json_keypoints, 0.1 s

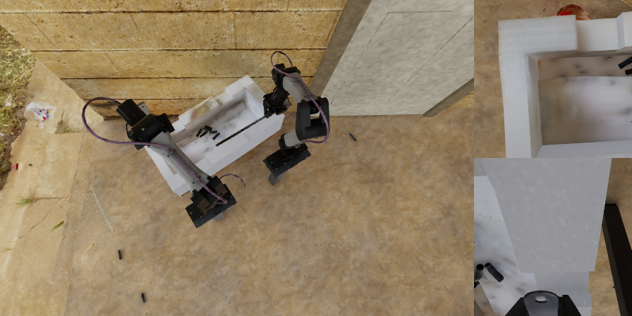R 184 -215 568, 2 36 -93, -100 0 -2, 11. L 276 251 759, 47 -1 -88, -2 -100 1, 90. Camera -211 201 1585, 27 -17 -95, -54 -84 0
{"right": {"points": [181.8, -257.7, 679.5, 199.3, -214.7, 567.8, 168.5, -214.7, 567.2]}, "left": {"points": [219.0, 252.5, 864.9, 274.6, 196.0, 759.5, 276.5, 305.5, 758.7]}}

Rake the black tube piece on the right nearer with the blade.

{"right": {"points": [174.5, -285.4, 691.4, 181.9, -244.3, 578.5, 162.0, -245.7, 578.4]}, "left": {"points": [219.0, 252.5, 865.0, 274.6, 196.0, 759.6, 276.6, 305.5, 758.8]}}
